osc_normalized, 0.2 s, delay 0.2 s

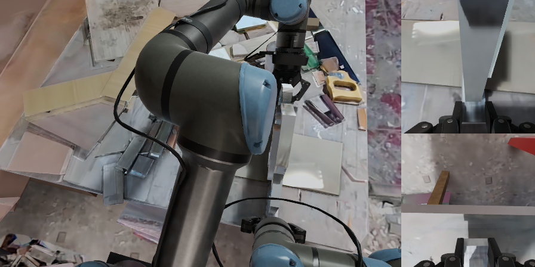R 239 -35 40, 42 2 -91, -4 100 0, 29. L 566 -19 43, -71 -3 -70, -5 100 0, 29. Camera 77 5 758, 44 23 -87, 25 -96 -13

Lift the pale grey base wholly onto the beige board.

[-0.001, 0.000, -0.002, 0.000, 0.000, 0.000, 0.55, -0.001, 0.002, -0.002, 0.000, 0.000, 0.000, 0.55]
